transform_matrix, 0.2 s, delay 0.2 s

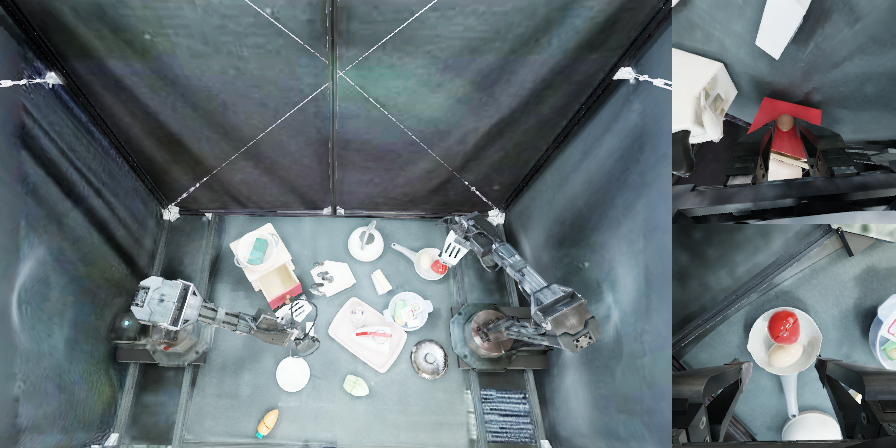R 224 -351 149, -2 -1 -100, -83 55 1, 55. L 89 136 63, 60 6 -80, -52 79 -33, 25. Camera -228 -13 1246, 45 0 -89, 1 -100 0
right matrix: -0.552 -0.833 -0.018 0.224 -0.833 0.553 -0.007 -0.351 0.016 0.011 -1.000 0.149; gripper: 0.055
left matrix: -0.607 -0.522 0.598 0.089 -0.614 0.787 0.064 0.136 -0.504 -0.328 -0.799 0.063; gripper: 0.025

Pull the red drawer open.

right matrix: -0.552 -0.833 -0.018 0.224 -0.833 0.553 -0.007 -0.351 0.016 0.011 -1.000 0.148
left matrix: -0.619 -0.507 0.600 0.081 -0.607 0.793 0.045 0.131 -0.499 -0.337 -0.799 0.065; gripper: 0.045
